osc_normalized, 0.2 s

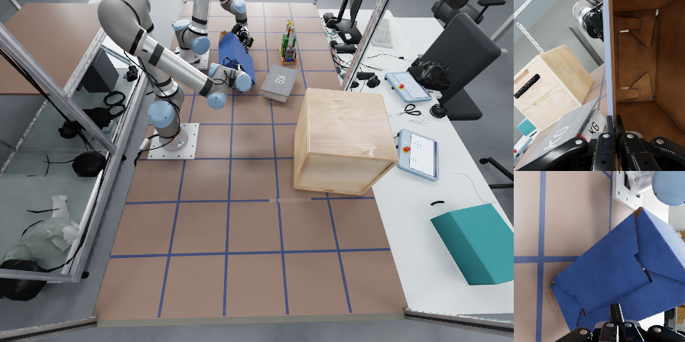R 361 -46 175, -11 84 -53, -6 53 85, 0. L 401 258 129, 9 -99 -5, -79 -5 -61, 4. Camera 421 -1124 993, 3 49 -87, 100 -3 2

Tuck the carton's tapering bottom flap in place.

[0.002, 0.001, 0.000, 0.000, 0.000, 0.000, 1.00, 0.001, -0.011, 0.034, 0.006, -0.021, -0.025, 0.99]
